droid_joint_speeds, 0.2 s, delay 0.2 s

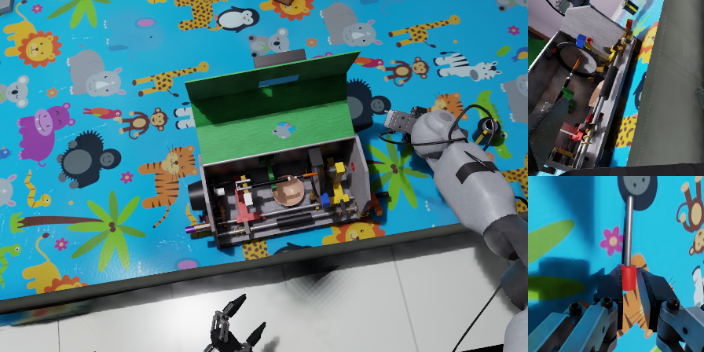R joints -19 59 -22 45 -16 -28 -30, 683 -390 283, 51 -19 -84, 74 -41 54, 17. L joints 27 -50 100 -74 11 -16 -71, 288 70 306, 65 -75 -12, -52 -33 -79, 100. Camera 105 84 1605, 35 -6 -93, -17 -99 0

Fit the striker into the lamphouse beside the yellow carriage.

[0.00, 0.00, 0.00, 0.00, 0.00, 0.00, 0.00, 0.84, 0.11, 0.07, -0.23, 0.00, 0.12, -0.03, 0.12, 0.00]
